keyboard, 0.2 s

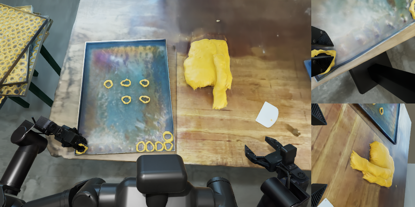R 463 973 210, -29 58 76, 94 1 35, 103. L -368 1127 215, 37 91 -19, -46 0 -89, 20. Camera 1165, 1 93 37, 100 -1 0

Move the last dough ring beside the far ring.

L> d1 f7 s1
